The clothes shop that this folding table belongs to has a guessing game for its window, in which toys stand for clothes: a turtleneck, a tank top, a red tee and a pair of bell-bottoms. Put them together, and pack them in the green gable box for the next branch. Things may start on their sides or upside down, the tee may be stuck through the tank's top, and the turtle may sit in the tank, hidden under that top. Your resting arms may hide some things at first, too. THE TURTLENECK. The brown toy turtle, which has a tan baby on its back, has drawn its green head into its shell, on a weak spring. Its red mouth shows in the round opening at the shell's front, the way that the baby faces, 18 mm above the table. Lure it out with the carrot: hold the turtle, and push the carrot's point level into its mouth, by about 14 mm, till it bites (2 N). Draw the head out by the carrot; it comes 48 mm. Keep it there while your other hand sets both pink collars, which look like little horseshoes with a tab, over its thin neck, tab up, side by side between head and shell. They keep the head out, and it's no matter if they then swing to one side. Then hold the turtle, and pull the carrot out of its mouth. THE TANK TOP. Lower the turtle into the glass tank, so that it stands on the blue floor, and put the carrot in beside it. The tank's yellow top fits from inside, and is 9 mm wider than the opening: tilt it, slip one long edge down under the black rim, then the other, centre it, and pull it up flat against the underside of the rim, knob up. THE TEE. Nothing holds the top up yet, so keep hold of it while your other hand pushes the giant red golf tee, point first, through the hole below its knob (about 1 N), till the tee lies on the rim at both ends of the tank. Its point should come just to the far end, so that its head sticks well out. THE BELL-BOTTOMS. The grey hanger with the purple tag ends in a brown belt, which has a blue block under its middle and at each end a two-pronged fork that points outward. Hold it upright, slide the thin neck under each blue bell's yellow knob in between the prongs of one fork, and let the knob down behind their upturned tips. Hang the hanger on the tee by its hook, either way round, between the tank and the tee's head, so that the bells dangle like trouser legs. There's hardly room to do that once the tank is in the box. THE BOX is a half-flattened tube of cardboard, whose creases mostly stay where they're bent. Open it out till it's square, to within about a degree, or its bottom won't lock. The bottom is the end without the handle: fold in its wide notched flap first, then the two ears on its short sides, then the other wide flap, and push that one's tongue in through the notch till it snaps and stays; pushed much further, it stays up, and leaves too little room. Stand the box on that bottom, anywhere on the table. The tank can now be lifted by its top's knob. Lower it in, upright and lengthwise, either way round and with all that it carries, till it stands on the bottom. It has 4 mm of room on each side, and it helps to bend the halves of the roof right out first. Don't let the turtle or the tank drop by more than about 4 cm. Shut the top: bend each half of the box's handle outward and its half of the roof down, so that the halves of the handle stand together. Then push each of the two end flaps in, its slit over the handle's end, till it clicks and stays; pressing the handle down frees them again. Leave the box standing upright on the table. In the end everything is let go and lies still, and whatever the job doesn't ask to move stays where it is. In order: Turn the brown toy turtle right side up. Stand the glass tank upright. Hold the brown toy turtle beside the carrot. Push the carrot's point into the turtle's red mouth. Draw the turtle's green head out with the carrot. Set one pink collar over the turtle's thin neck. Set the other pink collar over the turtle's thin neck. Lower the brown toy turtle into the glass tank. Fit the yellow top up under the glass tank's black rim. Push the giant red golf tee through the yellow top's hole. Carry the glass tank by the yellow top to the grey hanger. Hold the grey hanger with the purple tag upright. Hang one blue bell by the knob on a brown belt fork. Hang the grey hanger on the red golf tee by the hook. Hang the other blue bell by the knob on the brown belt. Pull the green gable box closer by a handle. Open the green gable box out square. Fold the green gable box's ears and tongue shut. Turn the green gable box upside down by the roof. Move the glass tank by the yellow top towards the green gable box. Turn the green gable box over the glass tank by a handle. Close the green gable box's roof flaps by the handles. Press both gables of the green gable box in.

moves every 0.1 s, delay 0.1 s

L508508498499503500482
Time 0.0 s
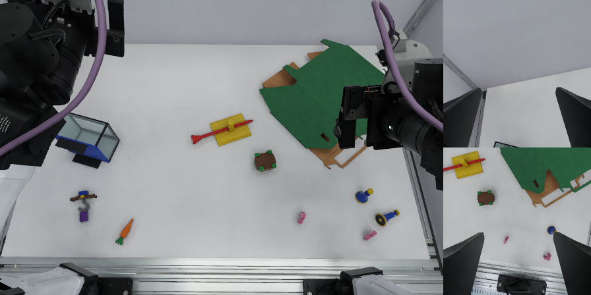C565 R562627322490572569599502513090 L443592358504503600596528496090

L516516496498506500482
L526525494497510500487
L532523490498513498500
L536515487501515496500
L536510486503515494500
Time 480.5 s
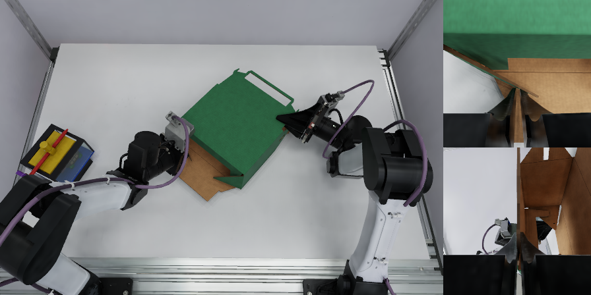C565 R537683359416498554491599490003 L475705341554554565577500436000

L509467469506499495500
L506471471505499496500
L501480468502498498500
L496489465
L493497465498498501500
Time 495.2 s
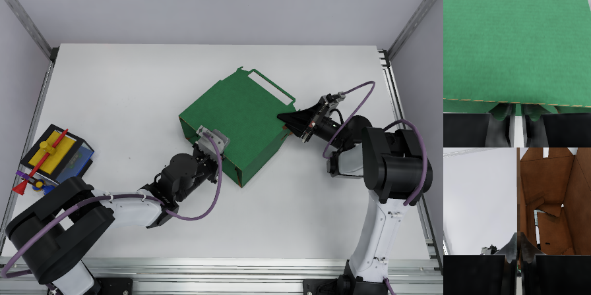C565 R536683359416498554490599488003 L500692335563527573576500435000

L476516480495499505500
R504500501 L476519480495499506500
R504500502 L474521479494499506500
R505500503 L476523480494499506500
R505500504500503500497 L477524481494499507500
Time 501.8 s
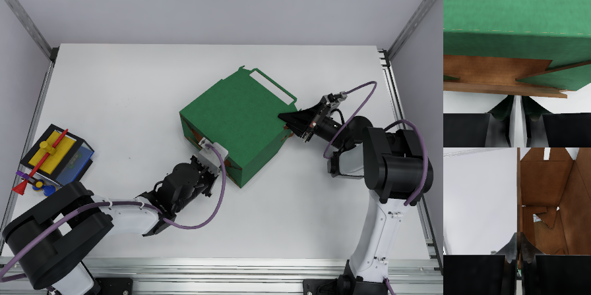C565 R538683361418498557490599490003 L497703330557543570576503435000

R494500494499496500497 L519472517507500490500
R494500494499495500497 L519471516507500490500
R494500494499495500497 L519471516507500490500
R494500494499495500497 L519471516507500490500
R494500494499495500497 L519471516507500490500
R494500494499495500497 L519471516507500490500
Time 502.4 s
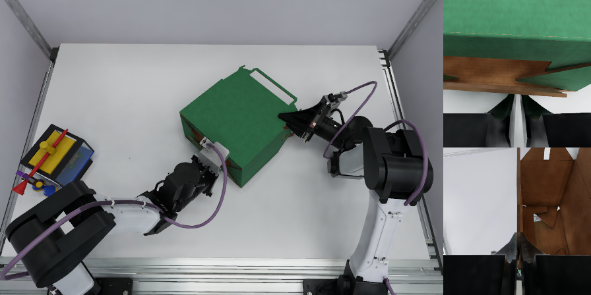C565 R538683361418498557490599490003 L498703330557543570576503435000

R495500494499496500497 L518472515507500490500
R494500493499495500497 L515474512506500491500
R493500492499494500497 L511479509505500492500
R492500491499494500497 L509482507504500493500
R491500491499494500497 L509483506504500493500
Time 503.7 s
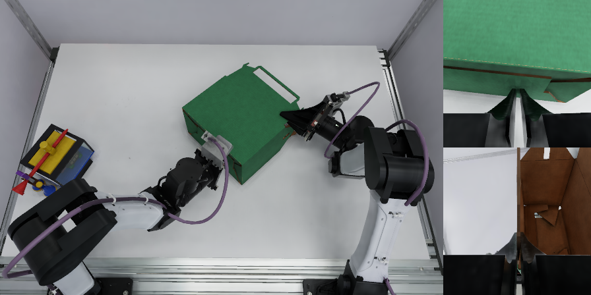C565 R540683362420498560490599491003 L501698333559536572577501436000

R489500488499492500497 L503493502502500497500
R489500488499492500497 L503494501
R489500488499492500497 L503494501
R488500488499492500497 L503495501
R488500487499491500497 L502495502
R488500487499491500497 L502496501
R488500487499491500497 L501497501
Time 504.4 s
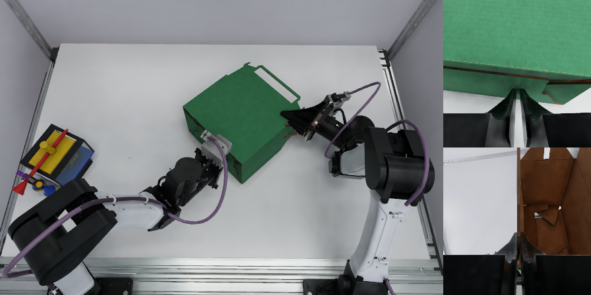C565 R540683362420498561490599491003 L502697334560535572577501436000

R488500487499491500497 L502497500
R488500487499491500497 L501497500
R488500487499491500497 L501497500
R488500487499491500497 L501497501
R487500487499491500497 L501497501
R487500487499491500497 L501497500
R488500487499491500497 L502497500
R488500487499491500497 L501497500
R487500487499491500497 L501498500
R487500487499491500497 L502497502
R488500487499491500497 L504497504
R487500487499491500497 L506497505
R487500487499491500497 L507497507
R487500486499491500497 L505498505
R486500485499490500497 L503498503
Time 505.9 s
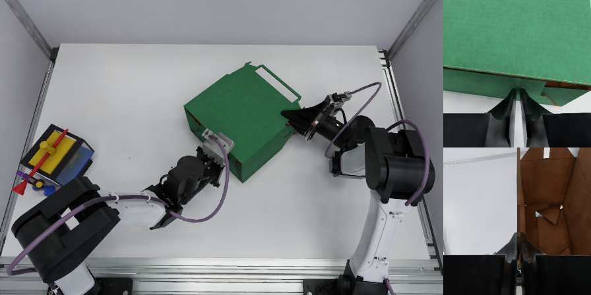C565 R540683363421498561490599491003 L503697335560533573577501436000

R486500485499490500497 L502499501
R486500485499490500497
R486500485499490500497
R486500485499490500497
R486500485499490500497
R486500485499490500497
R486500485499490500497
R486500485499490500497
R485500485499490500497
R485500485499490500497
R485500485499490500497
R485500485499490500497 L502499501
R485500485499490500497 L504499503
R485500485499490500497 L505499505
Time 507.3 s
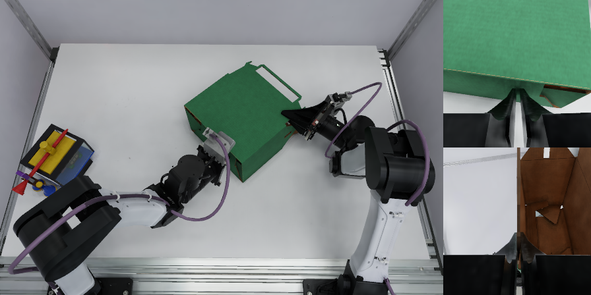C565 R541683363421498562490599491003 L503697336560533573577500436000

R485500484499489500497 L506500505
R485500484499489500497 L503503502
R485500484499489500497 L498509499498501503500
R484500483499489500497 L495516495496501505500
R484500483499489500497 L495516495496501505500
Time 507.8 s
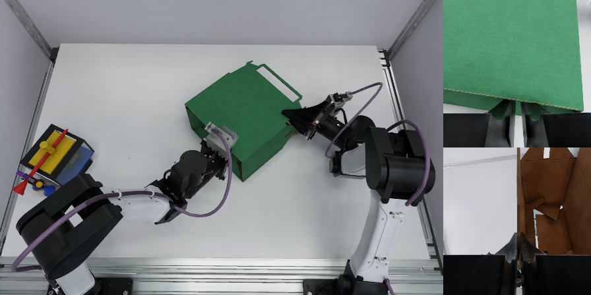C565 R541683363422498562490599491003 L506693339561528574577500436000

R484500483499489500497 L495516495496501505500
R484500483499489500497 L495516495496501505500
R484500483499489500497 L495516495496501505500
R484500483499489500497 L495516495496501505500
R484500483499489500497 L495516495496501505500
R484500483499489500497 L495516495496501505500
R484500483499489500497 L495516495496501505500
R484500483499489500497 L495516495496501505500
R484500483499489500497 L495516495496501505500
R484500483499489500497 L489516491496501505500
R484500483499489500497 L484516486496501505500
R484500483499489500497 L478516481496501505500
R484500483499489500497 L473517476496500505500
R485500484499489500497 L468517472496500506500
R485500484499489500497 L465519471495500507500
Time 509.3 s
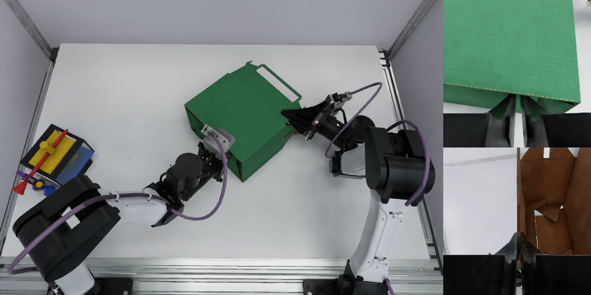C565 R541683363421498562490599491003 L504691336563525574576499435000

R486500484499489500497 L470522475494500508500
R487500485499490500497 L471524477494500508500
R489500487499491500497 L472527478493499509500
R489500487499491500497 L470529476493499510500
R489500487499491500497 L472530478492499510500
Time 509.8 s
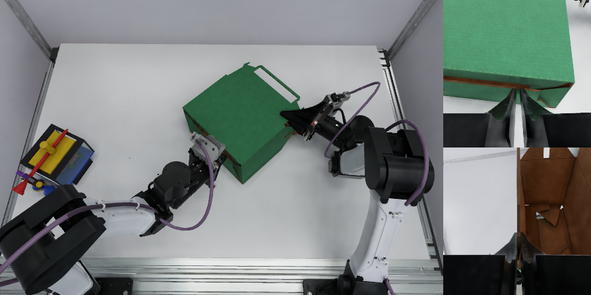C565 R540684362420498560490599490003 L500689332564523574576498435000

R489500487499492500497 L473529479492499510500
R490500488499492500497 L473531480492499510500
R490500488499492500497 L472532479492499511500
R490500488499492500497 L471533479492499511500
R490500488499492500497 L472532479492499511500
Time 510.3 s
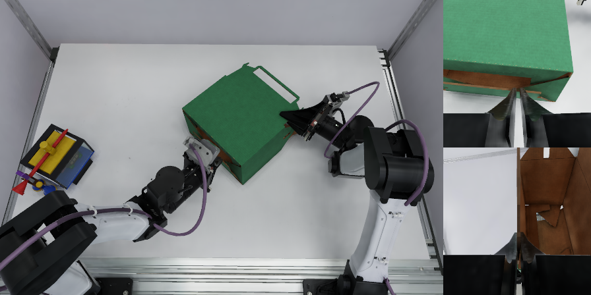C565 R539684362420498560490599490003 L498688330564522574576498435000

R490500488499492500497 L474533481492499511500
R490500488499492500497 L476533483492499511500
R490500488499492500497 L478533484492499511500
R490500488499492500497 L478534485492499511500
R490500488499492500497 L478534485492499511500
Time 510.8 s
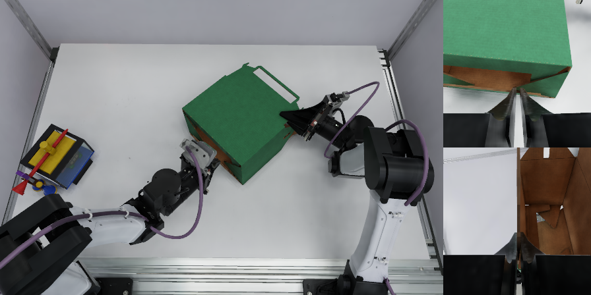C565 R539684362420498560490599490003 L497688329564522574576498435000

R490500488499492500497 L478534485492499511500
R490500488499492500497 L478534485491499511500
R490500488499492500497 L478534485491499511500
R490500488499492500497 L480533486492499511500
R490500488500492500497 L482532486492499511500
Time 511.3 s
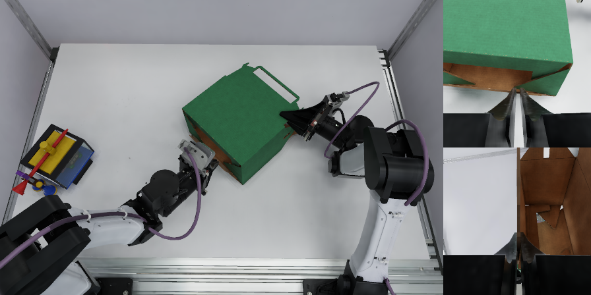C565 R539684362420498560490599490003 L496688328564522574576498435000

R490500488499492500497 L482532486492499511500
R490500488499492500497 L482532486492499511500
R490500488499492500497 L483532486492499511500
R491500488499492500497 L483532487492499511500
R490500488499492500497 L484531488492499510500
R490500488499492500497 L486530490492499510500
R490500488499492500497 L486530489492499510500
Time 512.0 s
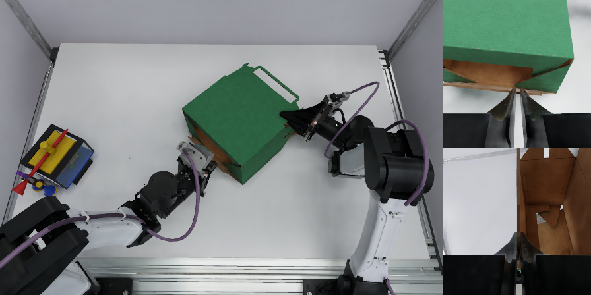C565 R539684362420498560490599490003 L495689327564523574576498435000

R490500488499492500497 L486530489492499510500
R490500488499492500497 L486530489492500510500
R490500488499492500497 L486530489492500510500
R490500488499492500497 L486530489492500510500
R490500488499492500497 L486530490492499510500
R490500488499492500497 L486530490492499510500
R490500488499492500497 L486530490492499510500
R490500488499492500497 L486530489492499510500
R490500488499492500497 L500500500500500500500
R490500488499492500497 L500500500
R490500488499492500497
R490500488499492500497
R491500489499493500497 L499504500
R491500489499493500497 L499506499
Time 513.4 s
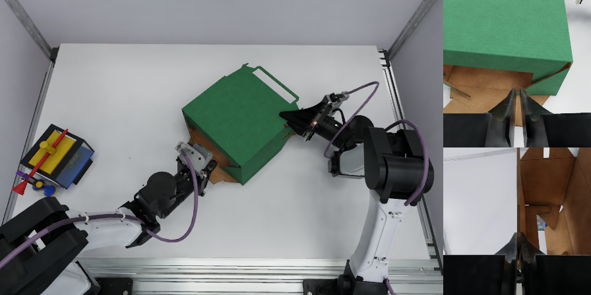C565 R539684362419498559490599490003 L495688328564520574576498435000

R491500489499493500497 L499506499
R491500489499493500497 L499506499
R491500489499493500497 L495514497496500505500
R491500489499493500497 L489528492492499510500
R491500489499493500497 L485535489490499512500
R491500489499493500497 L485534489491499512500
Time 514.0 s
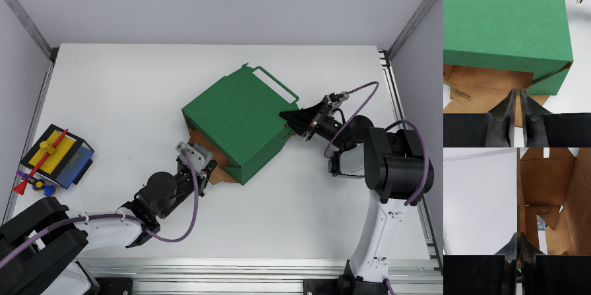C565 R539684362419498559490599490003 L494689327564523574576498435000

R491500489499493500497 L487529490493499510500
R491500489499493500497 L490522492494499508500
R491500489499493500497 L491518493495500506500
R491500489499493500497 L492517494495500506500
R491500489499493500497 L492517494496500506500
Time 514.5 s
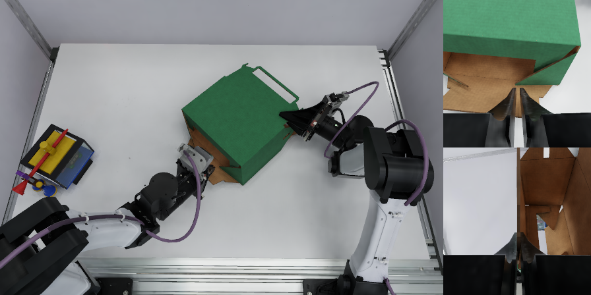C565 R539684362419498559490599490003 L493692326563527573576499435000

R491500489499493500497 L492516494496499506500
R492500489499493500497 L492516495496499506500
R492500489499493500497 L492516494496499506500
R491500489499493500497 L492516494496500506500
R491500489499493500497 L492516494496500506500
R492500490499493500497 L492516494496499506500
R492500490499493500497 L492516494496499506500
R492500490499493500497 L492516494496500506500
R492500490500493500497 L492516495496499506500
R492500490499493500497 L492516494496499506500
R493499490499493500497 L492516494496500506500
R493499490499493500497 L492516494496500506500
R493499490499493500497 L492516495496499506500
R493499490499493500497 L492516494496499506500
R493500490499493500497 L492516494496500506500
R493499490499493500497 L492516494496500506500
R493499490499494500497 L492516494496500506500
R493499490499494500497 L492516494496499506500
R493499490499494500497 L492516494496499506500
R493499490499493500497 L493515495496500505500
R493499490499494500497 L494512496497499504500
R493499490499494500497 L494511496497500504500
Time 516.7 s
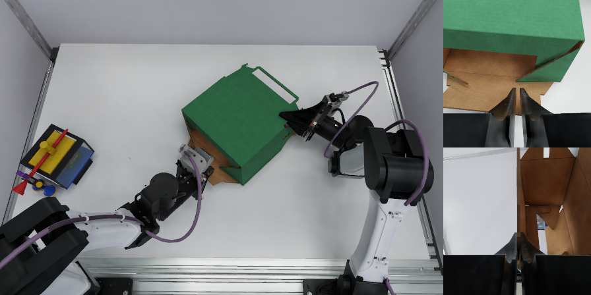C565 R539684362419498559490599490003 L493694325562529573576499435000

R493500490499494500497 L494511496497500504500
R493499490499494500497 L495511496497500504500
R493500490499494500497 L494510496498499504500
R493500490499494500497 L494510497498499504500
R493499490499494500497 L495510497498499504500
R493499490499494500497 L495510497498499504500
R493499490499494500497 L495509497498500504500
R493500490499494500497 L495509497498499504500
R493499490499494500497 L495509497498499504500
R494500491499494501497 L495509497498500504500
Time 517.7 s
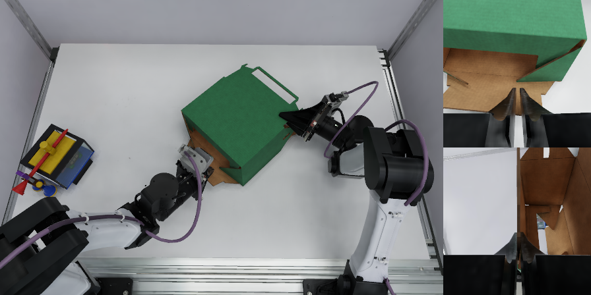C565 R539684361418498558491599490003 L492694325562530572576499435000

R494499492499495501497 L494509497498499503500
R495499492499495501497 L495509497498499503500
R496499494500496500497 L495509497498500503500
R497499494500497500497 L495509497498500503500
R497499495 L495508497498500503500
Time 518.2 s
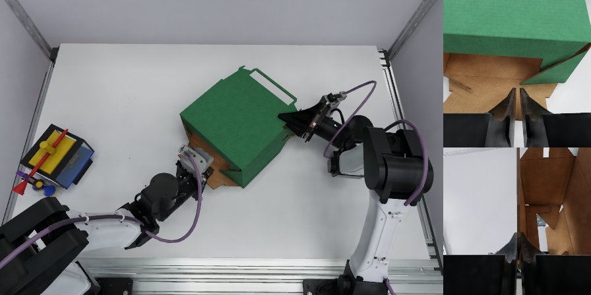C565 R538684360417498556491599489003 L492694325562530572576499435000

R497499495500497500497 L495509497498499503500
R497499495500497500497 L495508497498499503500
R497499495 L495508497498499503500
R497499495 L496508497498500503500
R497499495500497500497 L496509497498500503500
R497499495 L496508497498500503500
R497499495 L495509497498500503500
R497499495 L496508497498499503500
R497499495 L492501493498502504500
R497499495 L489493489497504504500
R497499495 L482490481496506506500
R497499495 L477492476494506507500
R497499495 L472510469490505511500
R497499496 L469528466487504515500
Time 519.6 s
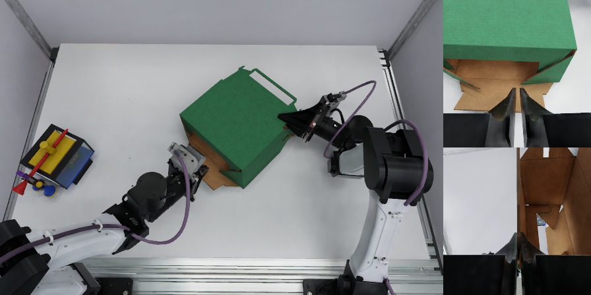C565 R538684360417498556491599489003 L488684321565528571574499433000

R497499496 L475546472485503517500
R497499496 L482556481485502516500
R497499495 L492555491487502514500
R497499495 L498551497489501512500
R497499496 L505534504493501508500
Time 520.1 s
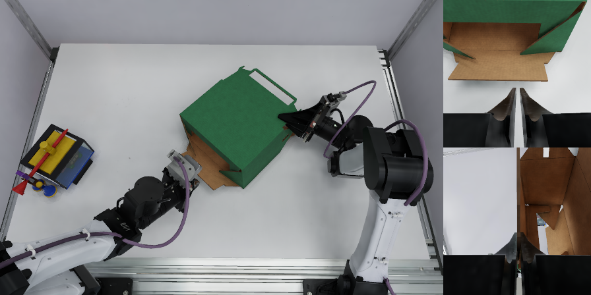C565 R538684360417498556491599489003 L483698316561547564573500431000

R497499496 L512516511497501504500
R497499496 L519499518
R497499496 L523490523503501498500
R497499496 L522487521503501497500
R497499496 L519488518503501498500
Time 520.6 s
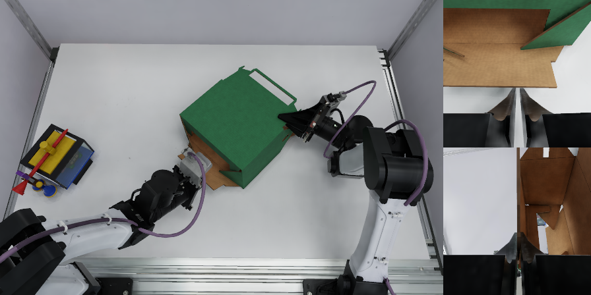C565 R538684360417498556491599489003 L487702320559550563573500431000

R497499496 L518487518504501497500
R497499496 L519486519505501496500
R497499496 L515489515504501496500
R497499496 L515489515505501495500
R498499496 L516487516506501494500
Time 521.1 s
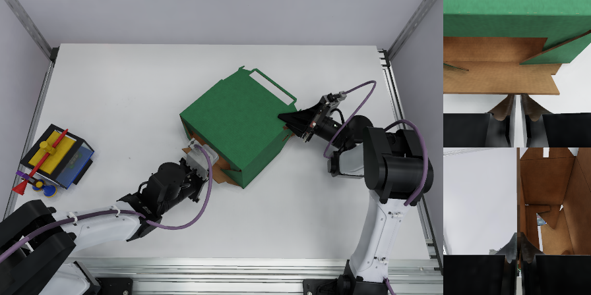C565 R538684360417498556491599489003 L491700323560548564573500431000

R497499496 L517486518507501494500
R497499496 L516486516507501494500
R497499496 L516486516507501494500
R498499496 L516486516507500493500
R498499496 L516486517508500493500
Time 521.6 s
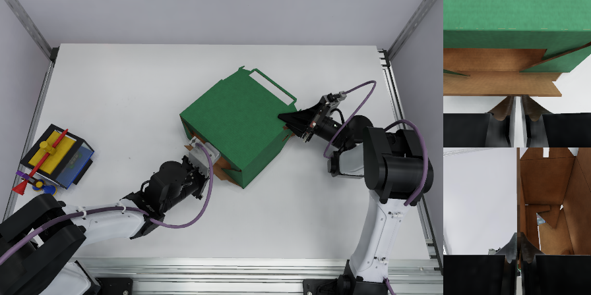C565 R538684360417498556491599489003 L493699326562543565572500431000

R498499496 L516486517508500493500
R498499496 L514486514507501494500
R498499496 L512486513506501495500
R498499496 L510486511505500496500
R498499496 L510486511505500496500
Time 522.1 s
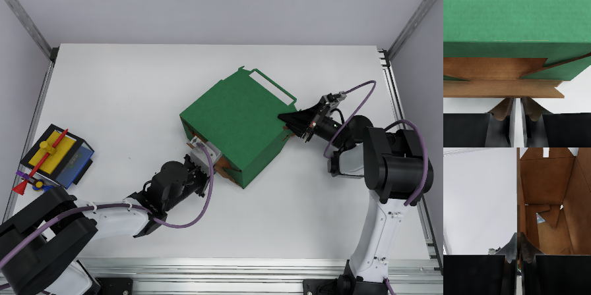C565 R538684360417498556491599489003 L495699328563540566572500431000

R498499496 L510486511505500496500
R498499496 L510486511505500496500
R498499497 L510486511505500496500
R498499498 L510486511505500496500
R499499498 L509486510505500496500
R499499499 L506488507504500497500
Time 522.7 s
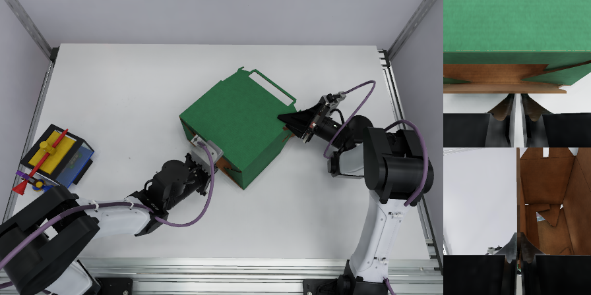C565 R538684359416499555491599489003 L496698329564538567572500431000

L504491504503500498500
L502495502
L501496502
L502495502
L501496502
L501496502
L501496502
L501496502
L501496502
L501496502
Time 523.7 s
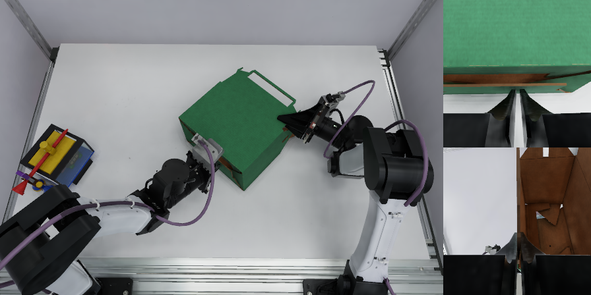C565 R537684359416499554491599489003 L497697330564536567572500431000

L501496502
L501497501
hold
hold
hold
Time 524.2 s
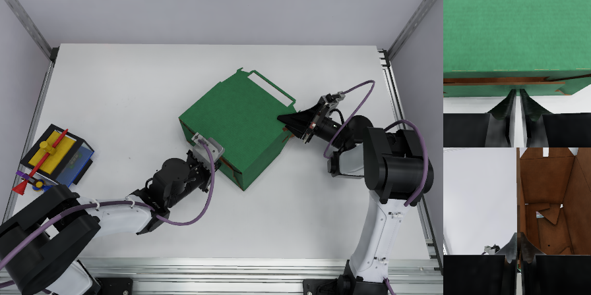C565 R537684359416499554491599489003 L497696330565535568572500431000

R500499501500501501519 L491498495499500501500
R500499501500501501519 L483496490497499502500
R508500496500501501517 L472493484496499504500
R520500496501504500500 L462495476493499506500
R529500493501506500500 L459498482489501511500
R536497494503508500500 L460504492485503516500
